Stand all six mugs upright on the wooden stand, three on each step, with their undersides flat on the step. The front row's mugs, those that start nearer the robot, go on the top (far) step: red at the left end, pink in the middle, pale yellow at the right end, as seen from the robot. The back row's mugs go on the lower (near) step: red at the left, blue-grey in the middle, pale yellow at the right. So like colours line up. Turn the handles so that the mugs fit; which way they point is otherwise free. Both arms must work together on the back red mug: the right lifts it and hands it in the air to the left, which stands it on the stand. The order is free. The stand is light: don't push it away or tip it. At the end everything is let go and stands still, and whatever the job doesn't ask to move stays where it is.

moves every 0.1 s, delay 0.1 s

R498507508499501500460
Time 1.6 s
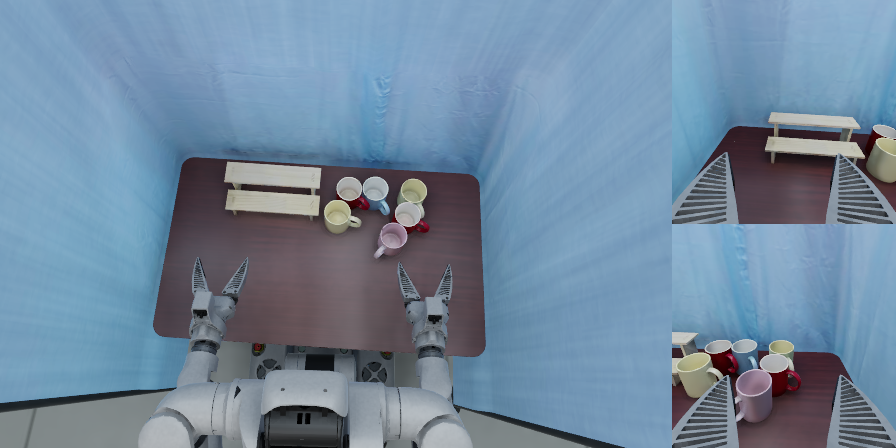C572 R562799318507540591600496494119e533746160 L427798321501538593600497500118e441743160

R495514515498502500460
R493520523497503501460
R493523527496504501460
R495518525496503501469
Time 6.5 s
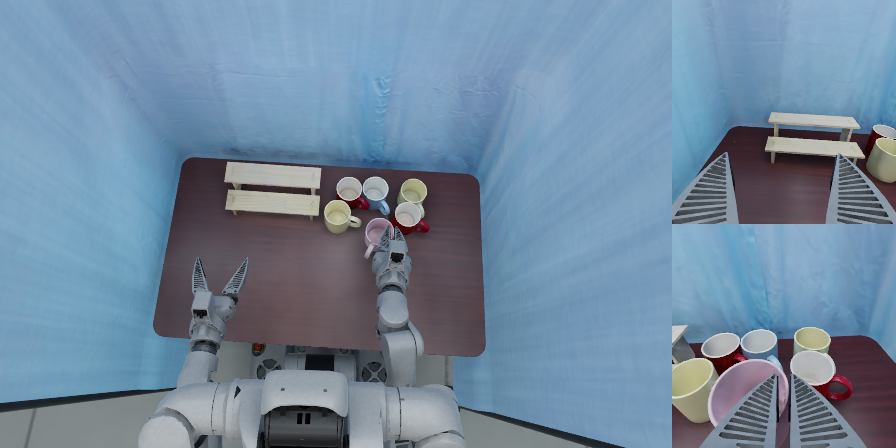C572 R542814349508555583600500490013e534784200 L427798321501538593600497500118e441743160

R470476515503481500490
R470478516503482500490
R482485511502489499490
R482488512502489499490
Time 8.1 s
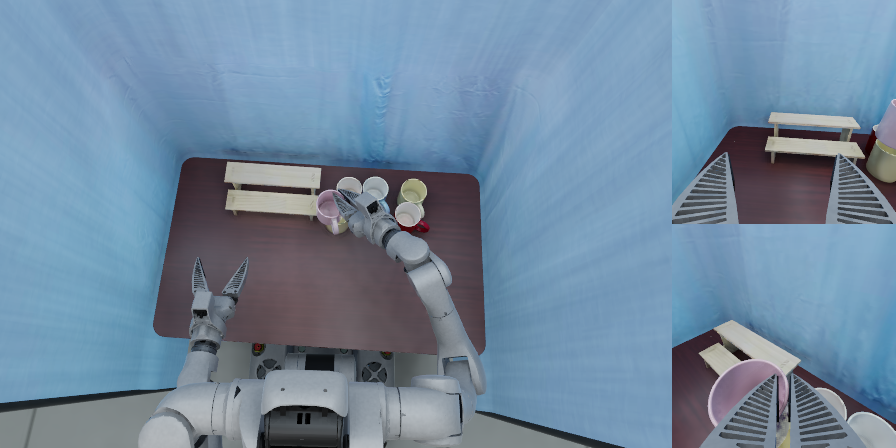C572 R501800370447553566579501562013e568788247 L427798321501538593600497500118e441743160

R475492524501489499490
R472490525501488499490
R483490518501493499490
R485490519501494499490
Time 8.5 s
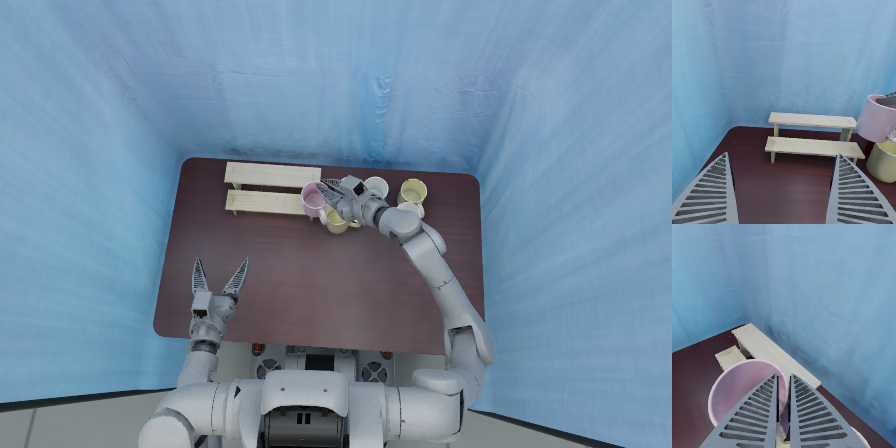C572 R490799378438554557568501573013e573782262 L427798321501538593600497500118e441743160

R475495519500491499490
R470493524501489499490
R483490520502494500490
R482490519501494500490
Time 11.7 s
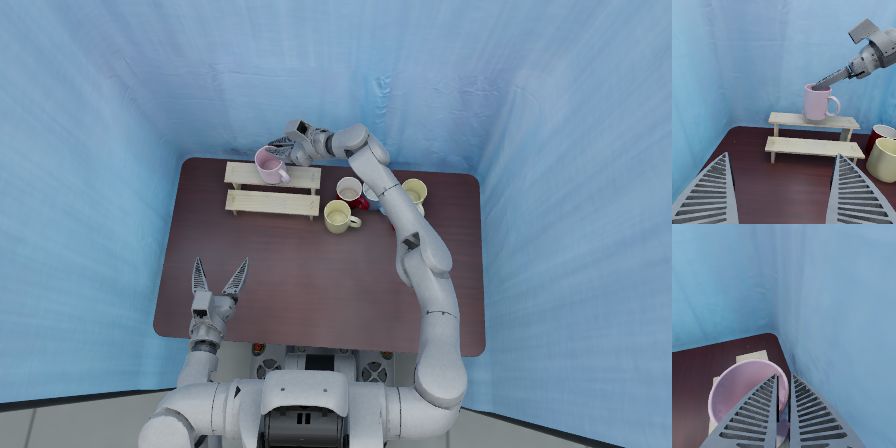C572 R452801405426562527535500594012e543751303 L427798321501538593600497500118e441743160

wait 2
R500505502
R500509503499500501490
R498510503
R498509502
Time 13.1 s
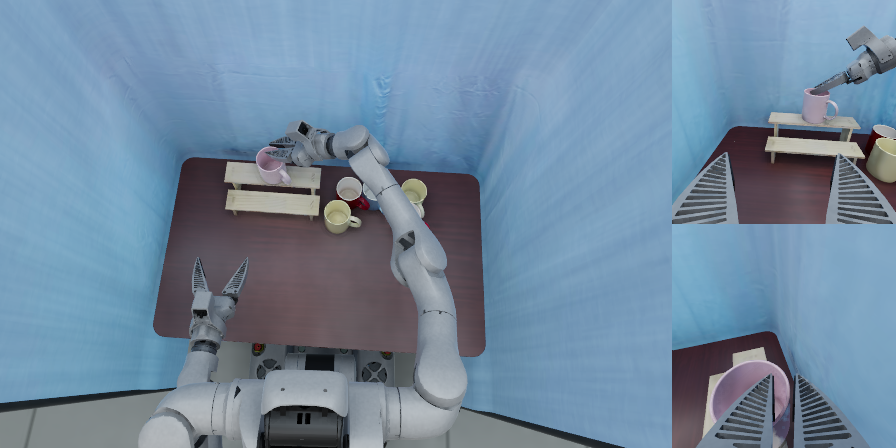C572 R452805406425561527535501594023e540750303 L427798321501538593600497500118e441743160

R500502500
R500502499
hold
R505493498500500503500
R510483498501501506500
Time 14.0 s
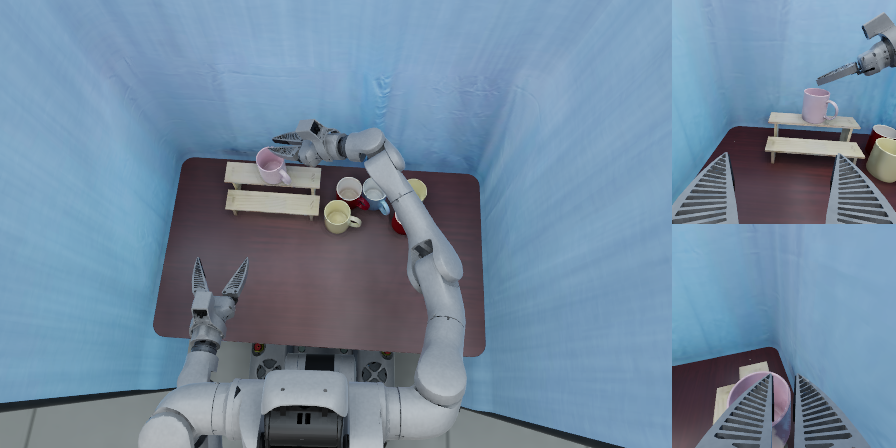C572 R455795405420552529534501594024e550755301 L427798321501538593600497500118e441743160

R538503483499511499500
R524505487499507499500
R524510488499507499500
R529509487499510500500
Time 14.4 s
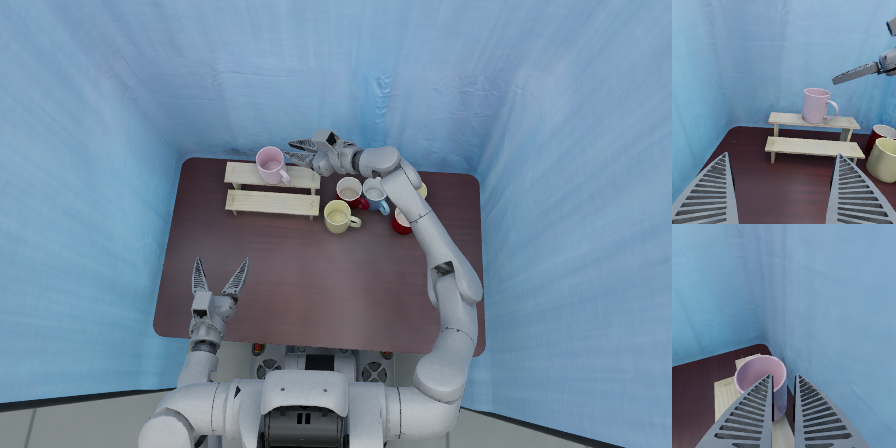C572 R468793400424551540547500588024e563765291 L427798321501538593600497500118e441743160

R536513483498512499500
R522512485498508499500
R521513486499508499500e505518476
R528512486499510500500
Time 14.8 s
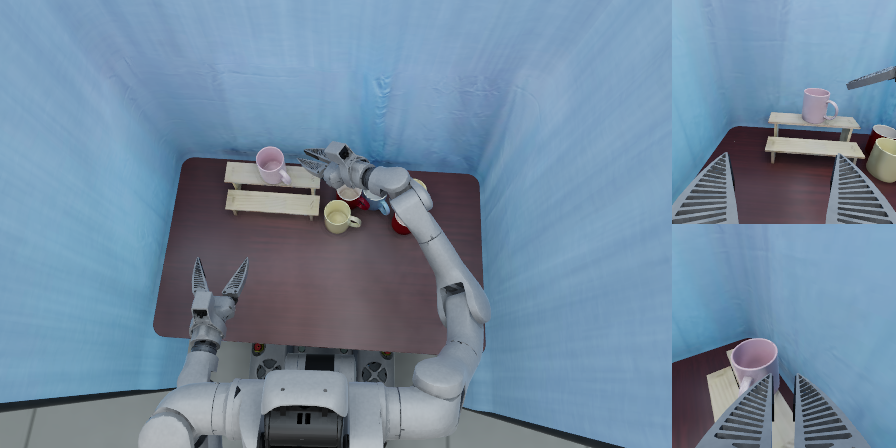C572 R478795396431551550559500581024e569772281 L427798321501538593600497500118e441743160

R532517481498512499500
R520514485498507499500
R519514485498507500500
R529512487499511500500
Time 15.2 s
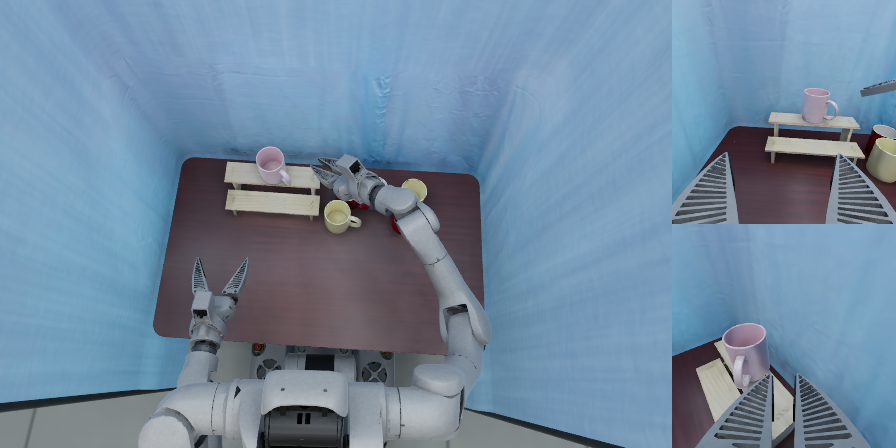C572 R489799392438552559569500572024e570779270 L427798321501538593600497500118e441743160

R531517481498512499500
R517513484498507499500
R517512485499507500500
R527511486499510500500
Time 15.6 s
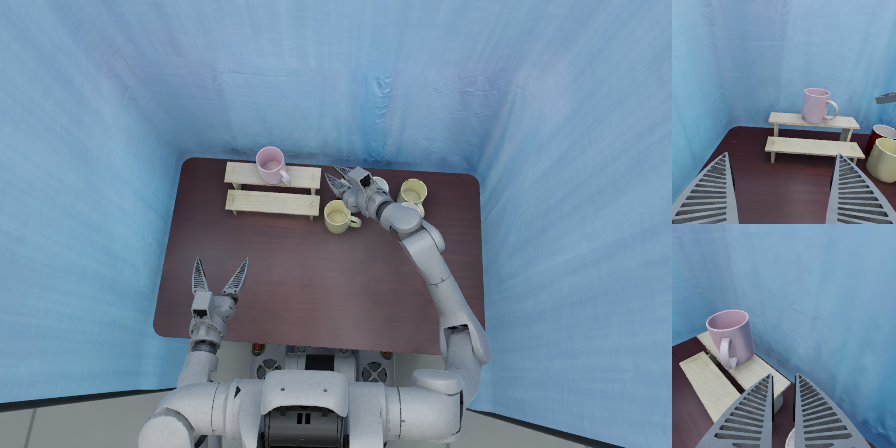C572 R499803387448553567578499562024e570784260 L427798321501538593600497500118e441743160

R531517481498511500500
R518513486498507500500
R518513486498507500500
R528512486499510499500e500505473
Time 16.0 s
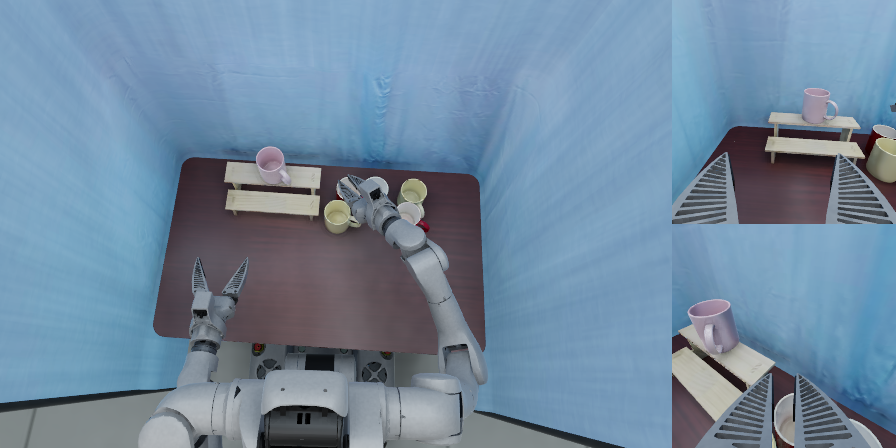C572 R508806383455554572585500553024e569787250 L427798321501538593600497500118e441743160

R533516483499512499500e500505467
R520512487499508500500
R519510487499507500500
R526510487499510500500
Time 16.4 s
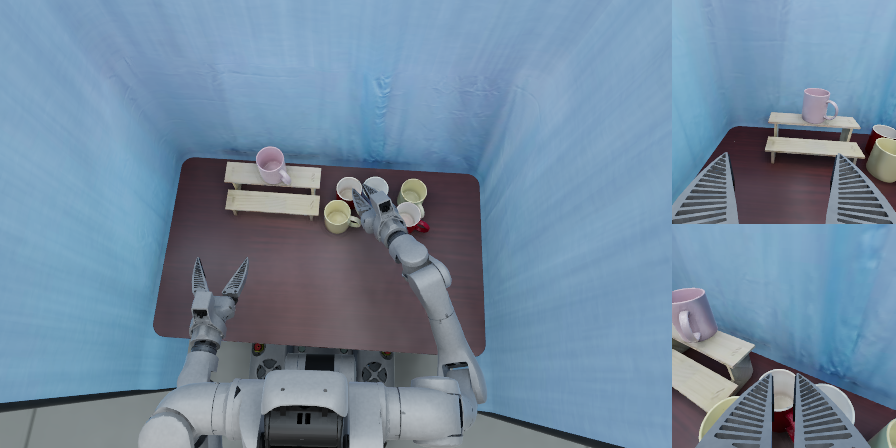C572 R519811378467555577591499541024e568789240 L427798321501538593600497500118e441743160

R531514484498512500500
R520510488498507500500e499500481
R521511488499507500500e502499481
R529511487499509499500
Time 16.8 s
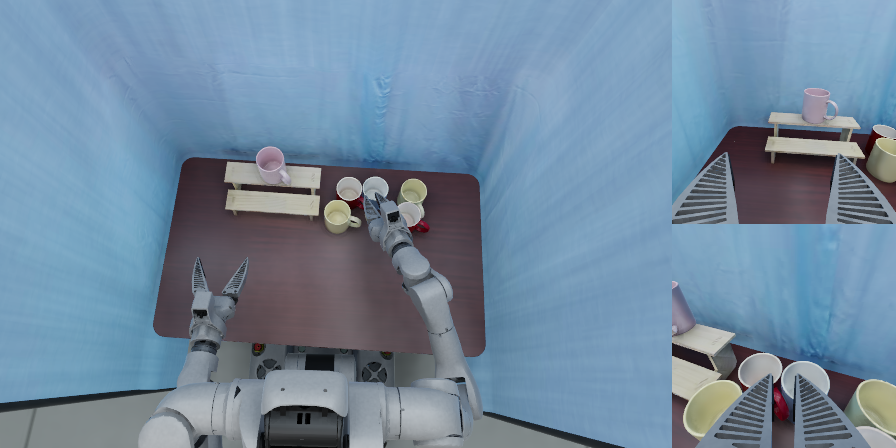C572 R529815373477556580596500527024e565790230 L427798321501538593600497500118e441743160

R530513484499510499500
R521509489499507500500
R517508491499506500500
R518506493499506500500
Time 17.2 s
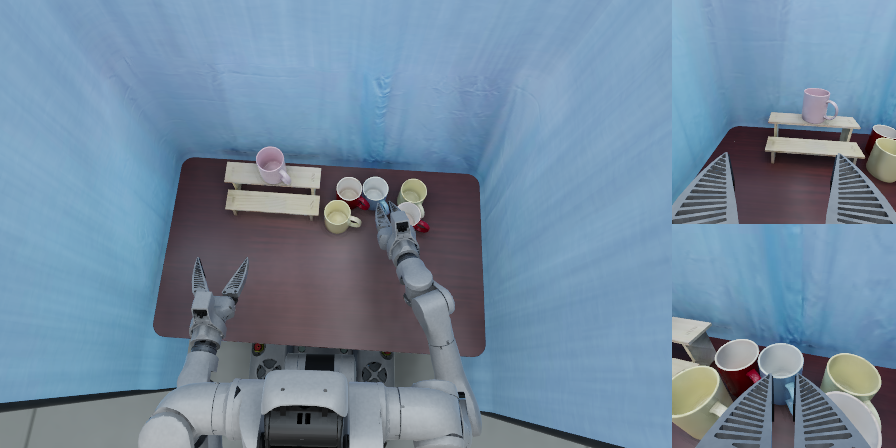C572 R538819368486557581598499518024e563790223 L427798321501538593600497500118e441743160

R517505493500505500500e502498489
R514504494500504500500e505497490
R511504494499503500500
R509502496
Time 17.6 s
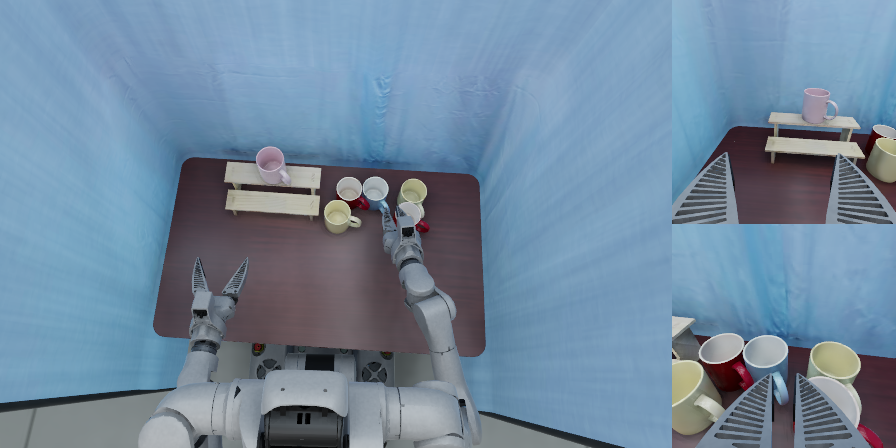C572 R545822365492558581599499510024e563790219 L427798321501538593600497500118e441743160

R507502497500502500500
R505502497
R505501497500502500500
R507500498
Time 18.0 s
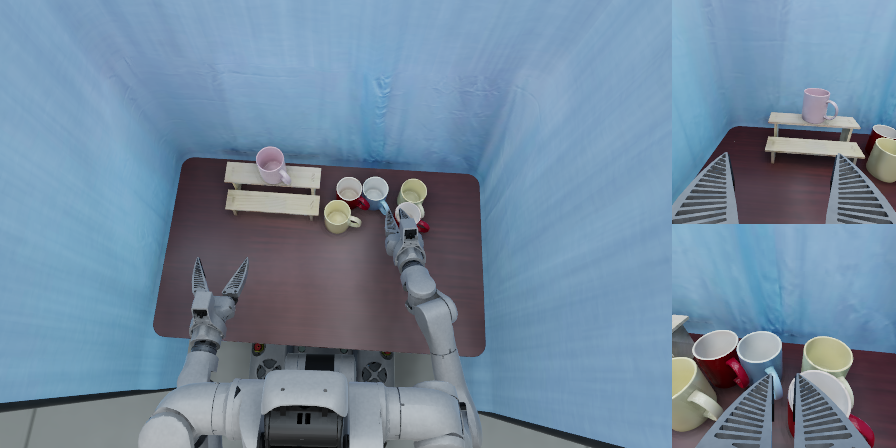C572 R547823364494558581600499508024e563789217 L427798321501538593600497500118e441743160

R507500498500502500500
R506500498
R504499499e504499499
R503499501
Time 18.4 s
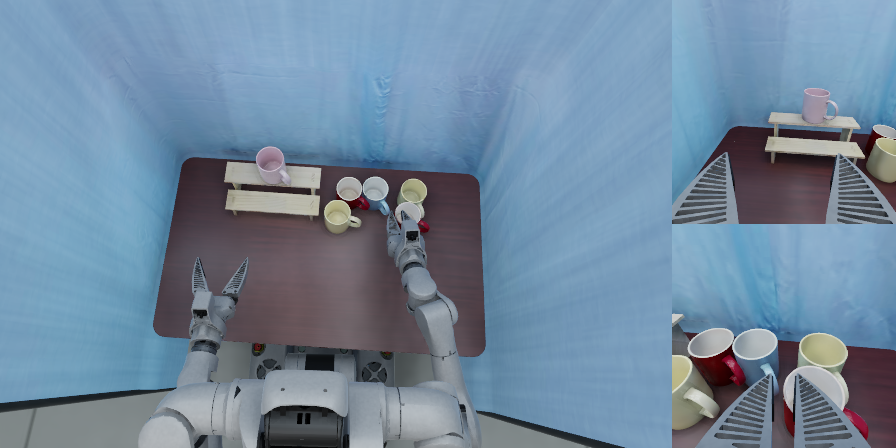C572 R548823363495559581600499506024e563789216 L427798321501538593600497500118e441743160

R502499501
hold
hold
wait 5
R500507503
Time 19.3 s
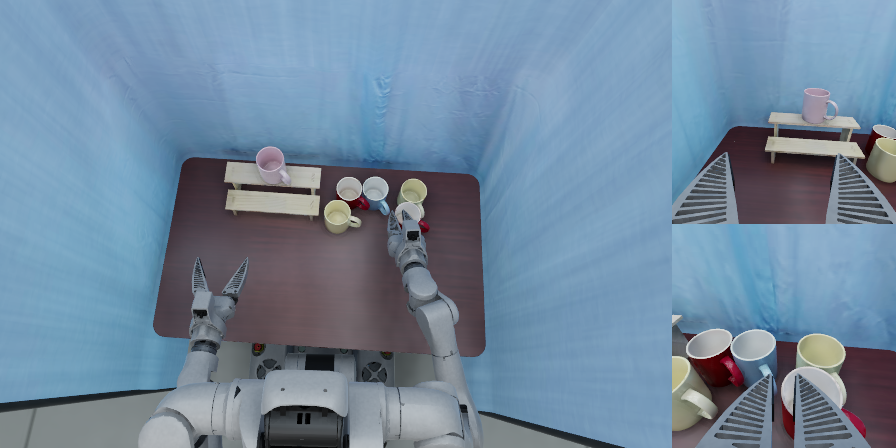C572 R549823363495558581600499506024e564789216 L427798321501538593600497500118e441743160

R500515507
R498520508
R498518510
R498514509
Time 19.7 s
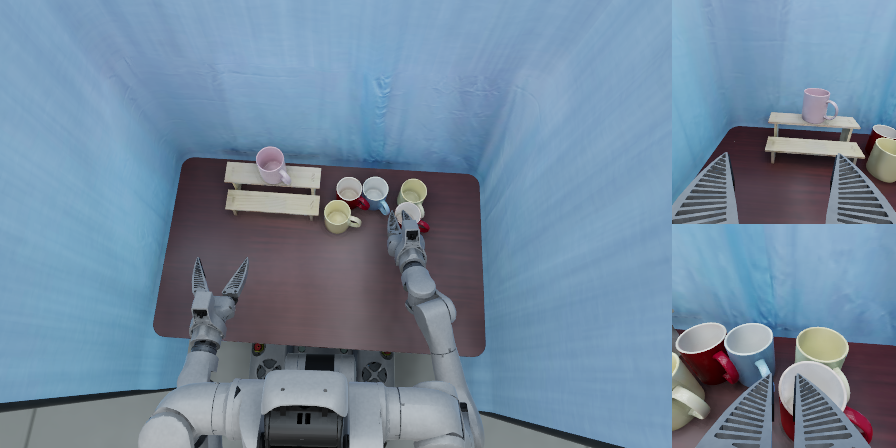C572 R549829365496559581600499506024e564789216 L427798321501538593600497500118e441743160

R498511508
R498507506
R498504504
R497501502501500499485
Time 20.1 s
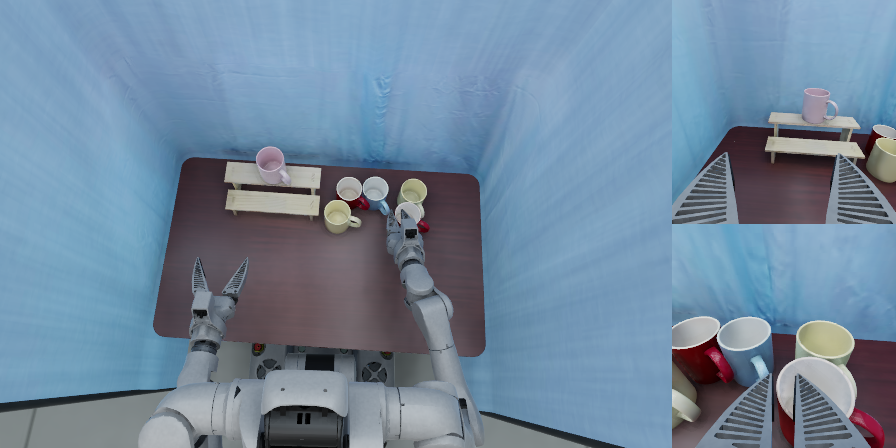C572 R549833367496559581600499505024e564789217 L427798321501538593600497500118e441743160

R497499501501500499485
R498499501500500500492
R498500500500500500495
R498500500500499500495
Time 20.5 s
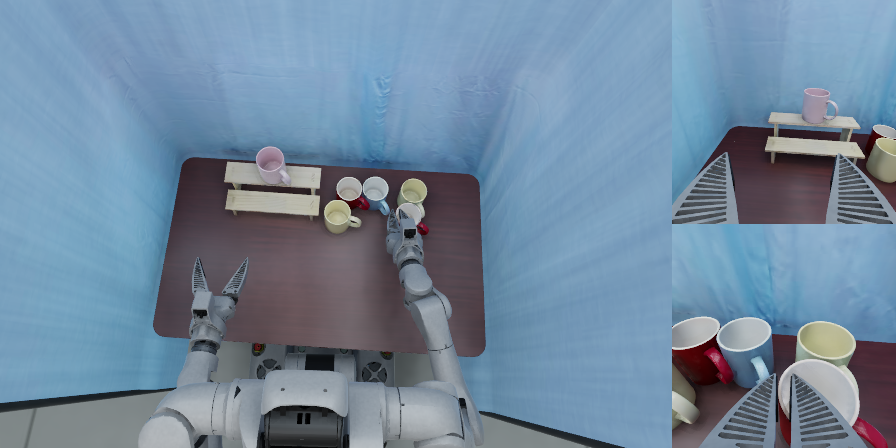C572 R549834368497558581600499505015e564789217 L427798321501538593600497500118e441743160

R498500500500499500495
R498489493500499500486
R498478487
R492469478500497500488
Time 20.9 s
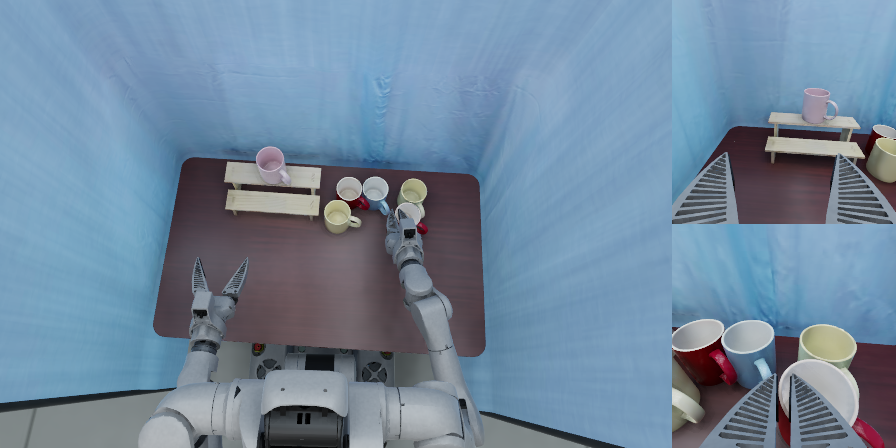C572 R548832367496558581600499506014e564789217 L427798321501538593600497500118e441743160

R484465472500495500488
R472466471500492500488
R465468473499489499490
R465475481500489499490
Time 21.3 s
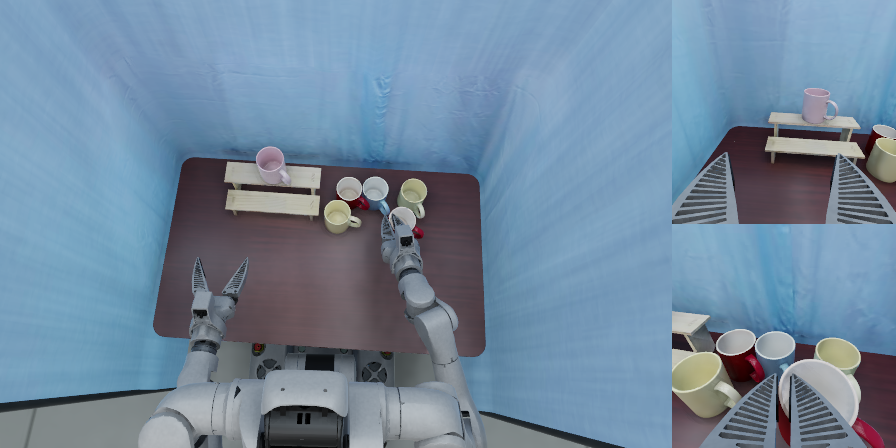C572 R539817357488558581599499515014e565788213 L427798321501538593600497500118e441743160

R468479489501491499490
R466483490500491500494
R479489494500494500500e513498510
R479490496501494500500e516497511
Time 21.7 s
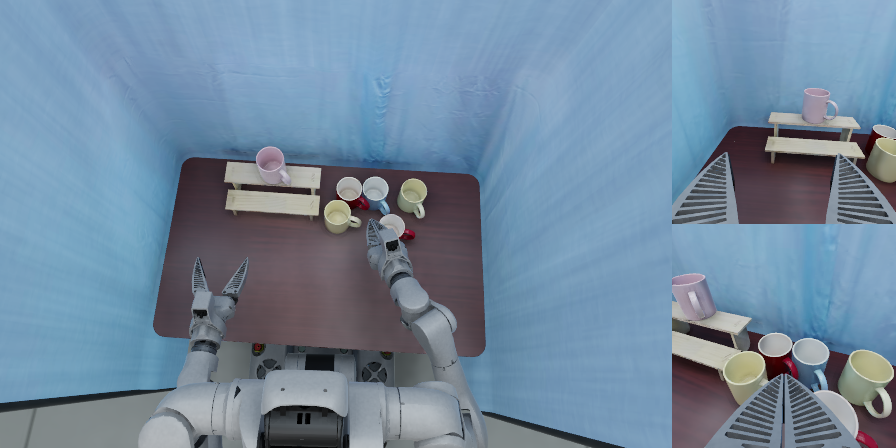C572 R526810352478558578596499528000e566788216 L427798321501538593600497500118e441743160

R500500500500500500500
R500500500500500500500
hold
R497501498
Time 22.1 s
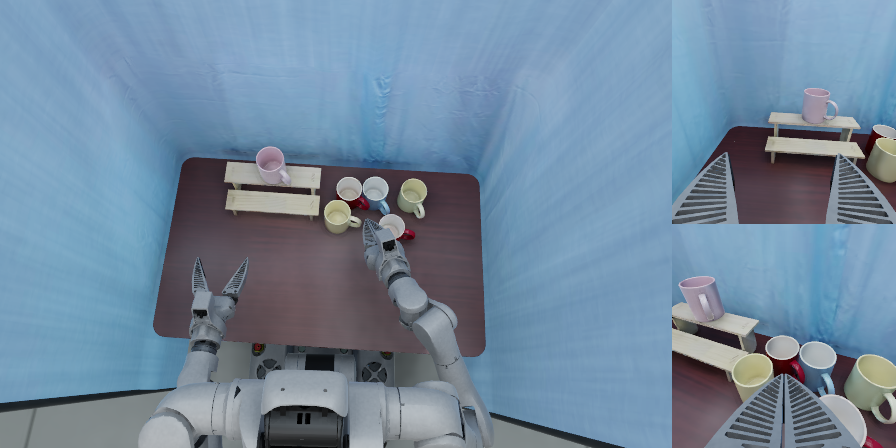C572 R524809351477558578596498530000e569788217 L427798321501538593600497500118e441743160

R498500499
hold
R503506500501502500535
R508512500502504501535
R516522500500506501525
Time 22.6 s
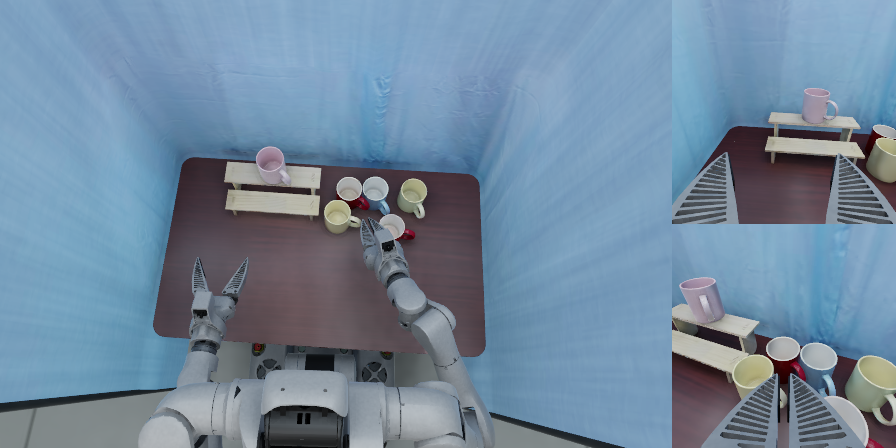C572 R525809352478557579596498528020e570787215 L427798321501538593600497500118e441743160

R516525498499507500505e504494482
R512520498499506500500
R512516499499504500500
R512514500499503500500
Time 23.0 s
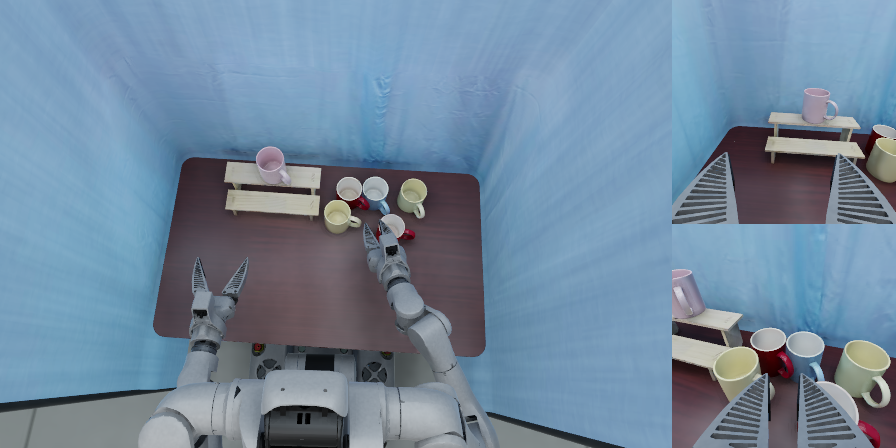C572 R529816352483557581598499521033e571785209 L427798321501538593600497500118e441743160

R511512500
R509510500499502499500
R508508500
R506506500
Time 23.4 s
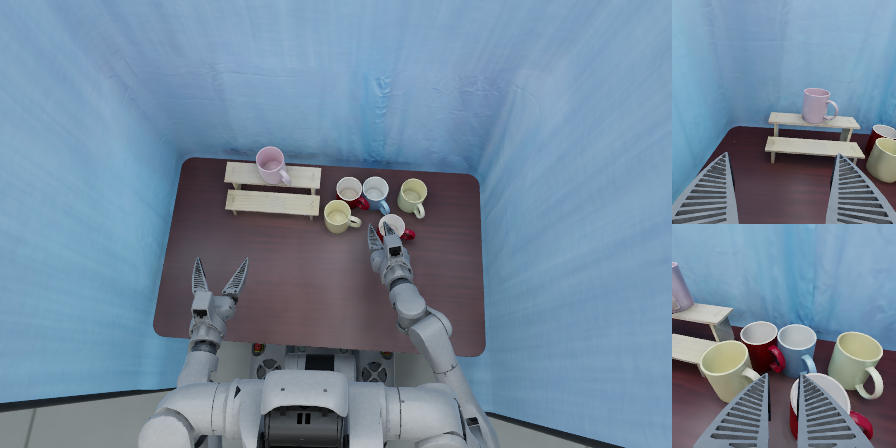C572 R533820352486557581598499518033e571784207 L427798321501538593600497500118e441743160

R505506500499502500500
R505506499
R505506500
R505506499
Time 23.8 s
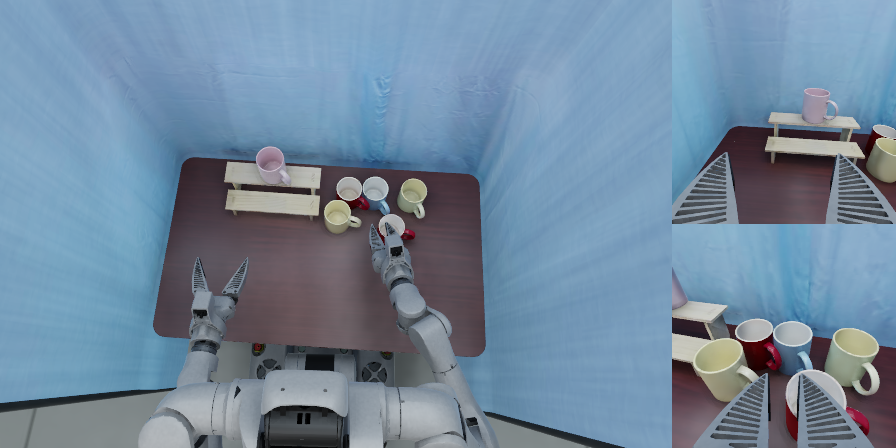C572 R535822352488558580599499516033e571784207 L427798321501538593600497500118e441743160

R504504499
R504503500
R503502500
R503501500
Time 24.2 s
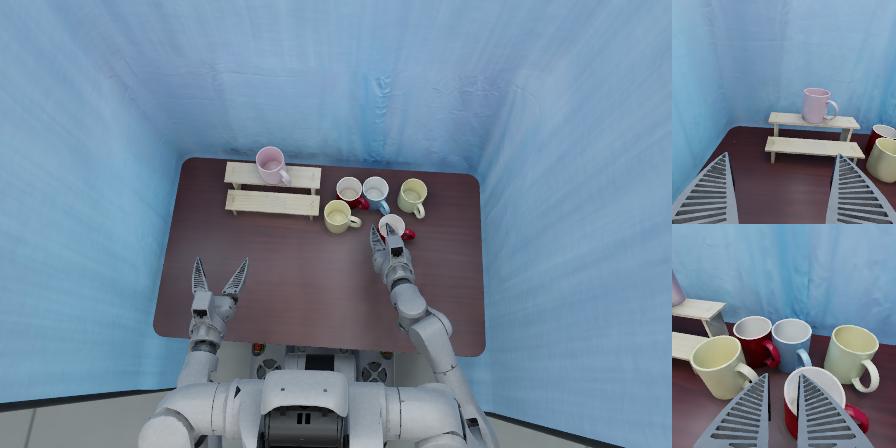C572 R535823352487558580599499516033e571784207 L427798321501538593600497500118e441743160

R503501500
R503501500
hold
hold
hold
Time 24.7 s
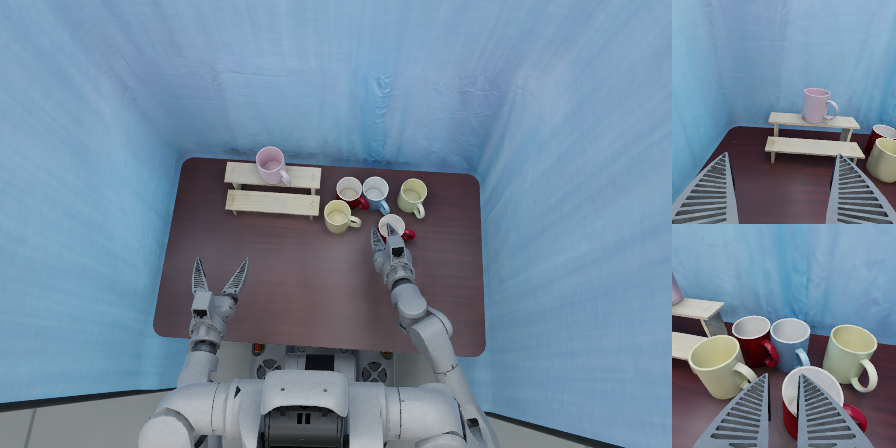C572 R536823352488558580599499516033e571784207 L427798321501538593600497500118e441743160

hold
R499507504
R499515507
R496518509
R497516511
R497513510
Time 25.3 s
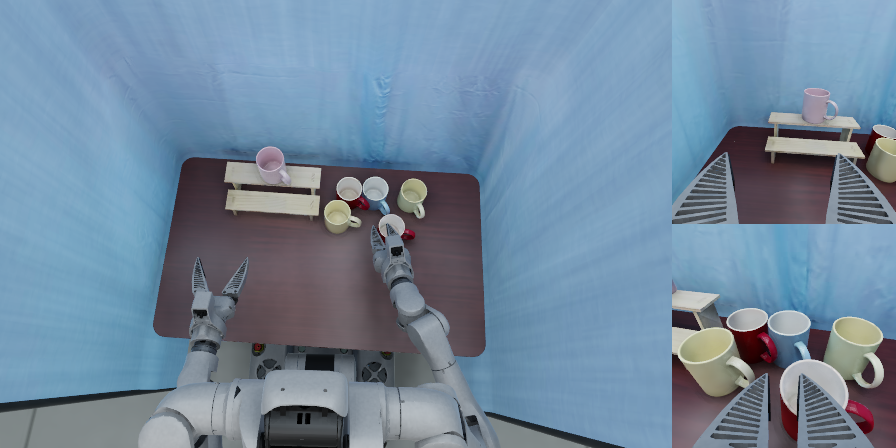C572 R536830354488559580599499515033e571784207 L427798321501538593600497500118e441743160

R498510509
R497506507
R497502505
R497500503501501500476
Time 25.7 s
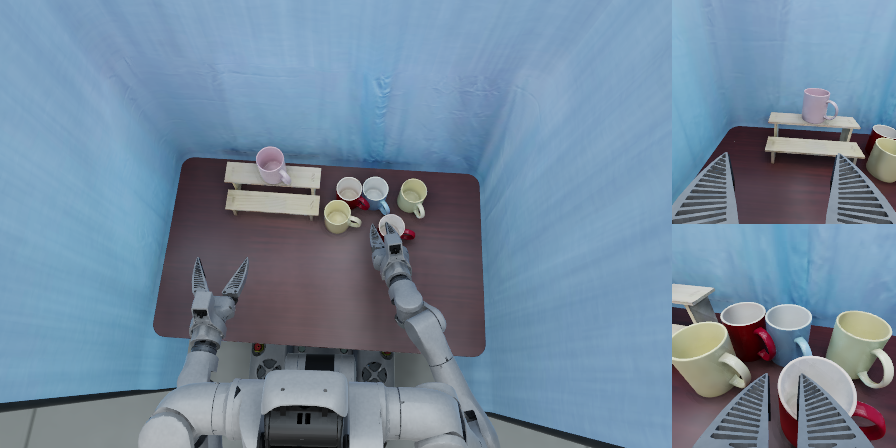C572 R536834357488559580599499515033e571785209 L427798321501538593600497500118e441743160

R497499502500501500476
R498499501500500501489
R498499500500500501495
R498499500500500500495
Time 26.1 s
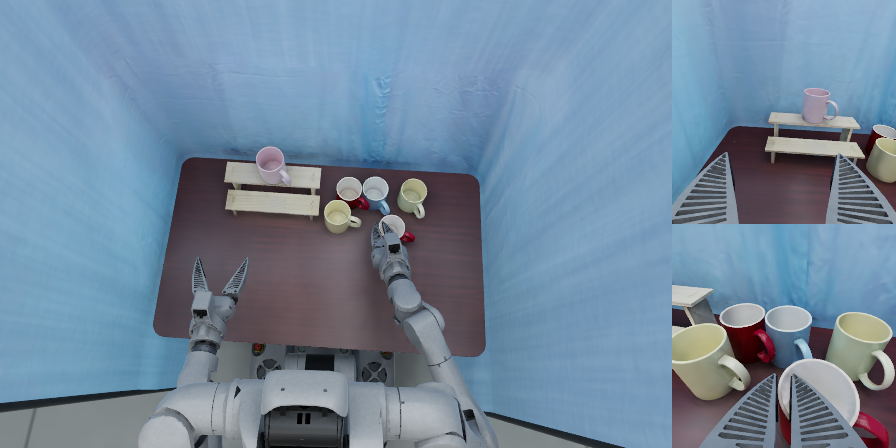C572 R536834357489558581599498515015e570785209 L427798321501538593600497500118e441743160

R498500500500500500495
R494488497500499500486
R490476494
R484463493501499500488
